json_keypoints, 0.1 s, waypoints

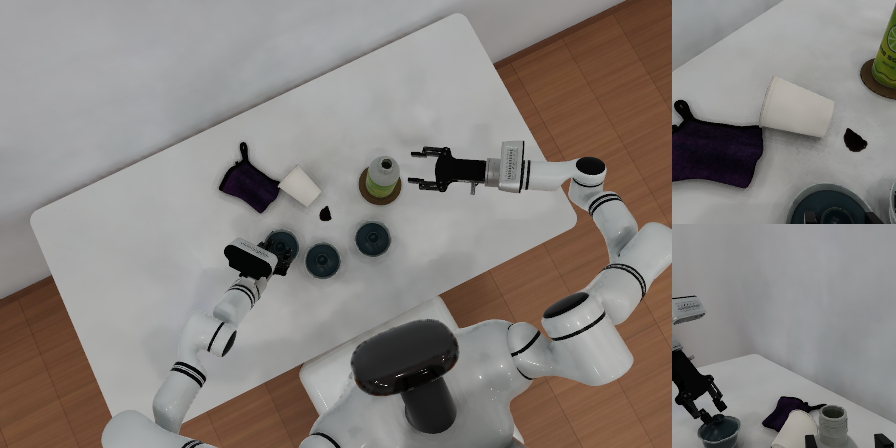R 360 -227 207, 56 80 -24, 82 -57 1, 49. L 358 105 86, 36 -48 -80, -80 -60 0, 40. Camera 180 49 1402, 13 -6 -99, -46 -89 0
{"right": {"points": [293.2, -322.4, 236.3, 331.5, -207.2, 207.3, 388.2, -246.6, 207.6]}, "left": {"points": [315.5, 162.3, 182.5, 334.1, 87.0, 86.1, 382.4, 123.0, 86.1]}}

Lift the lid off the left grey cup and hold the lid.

{"right": {"points": [292.9, -322.0, 236.2, 331.0, -206.5, 207.3, 388.3, -246.6, 207.5]}, "left": {"points": [320.1, 159.2, 176.3, 337.9, 83.2, 80.3, 386.8, 118.8, 80.2]}}
